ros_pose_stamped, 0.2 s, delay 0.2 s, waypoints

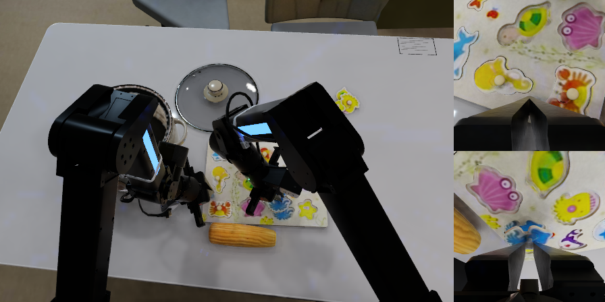R 289 -77 46, -22 -46 -86, 90 -44 0, 10. L 315 85 20, 22 -46 -86, -96 -25 -12, 0. Camera -1 0 850, 46 5 -89, -1 -100 -6
right_pose: {position: {x: 0.2894, y: -0.0769, z: 0.0460}, orientation: {x: 0.819, y: 0.509, z: -0.225, w: 0.142}}
right_gripper: {position: 0.0105}
left_pose: {position: {x: 0.3149, y: 0.0848, z: 0.0197}, orientation: {x: 0.752, y: -0.603, z: 0.240, w: 0.113}}
left_gripper: {position: 0.0000}

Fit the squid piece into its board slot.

right_pose: {position: {x: 0.2798, y: -0.0779, z: 0.0347}, orientation: {x: 0.829, y: 0.486, z: -0.240, w: 0.141}}
right_gripper: {position: 0.0000}
left_pose: {position: {x: 0.3032, y: 0.0951, z: 0.0093}, orientation: {x: 0.765, y: -0.600, z: 0.208, w: 0.106}}
